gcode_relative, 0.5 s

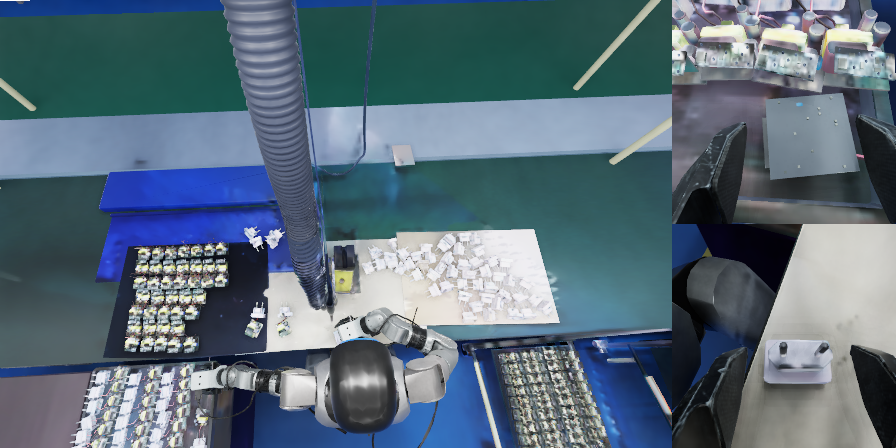R 118 31 33, -21 70 -69, 95 30 1, 57. L 16 493 -60, -4 82 -58, 100 6 1, 59. Camera 67 52 1064, 39 -3 -92, -6 -100 0

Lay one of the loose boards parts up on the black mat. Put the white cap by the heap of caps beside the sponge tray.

T1 G91 G1 X-0.2 Y0.4 Z-0.2 A-0.4 B0.1 C0.2 S0.0
T2 G91 G1 X2.1 Y-0.7 Z-0.5 A-0.3 B0.0 C-0.2 S0.0
